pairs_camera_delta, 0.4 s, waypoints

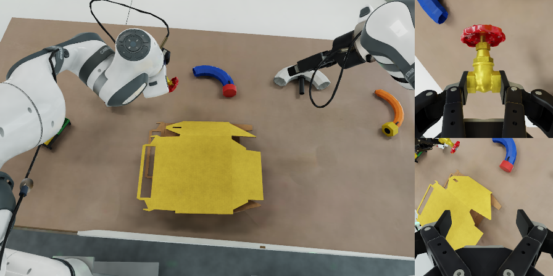R 232 -173 817, -63 17 76, 71 -26 65, 87. L -151 -193 991, 0 0 100, -50 86 0, 39. Camera 965, 2 -43 -90

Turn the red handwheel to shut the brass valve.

R: position x=-54 y=+13 z=+13 rotation rx=+10.1 ry=-10.5 rz=-1.0 grip=+1 | L: position x=-4 y=+3 z=-35 rotation rx=-6.1 ry=+10.3 rz=-5.5 grip=-39
